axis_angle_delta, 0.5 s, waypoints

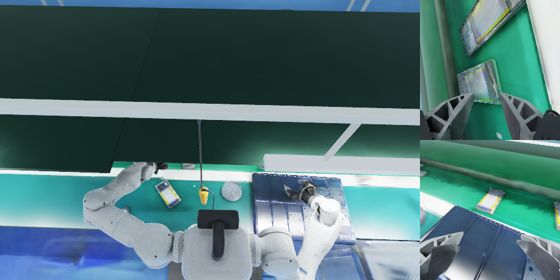R 362 -405 151, 76 32 -56, 40 -92 3, 79. L 556 320 49, 68 -26 -68, -65 19 -73, 33. Camera -121 19 1244, 57 2 -82, 4 -100 0

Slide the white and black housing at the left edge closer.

left position: -1.0 0.0 2.6; rotation: -0.50 -0.85 0.19 2.3; gripper: 3.3
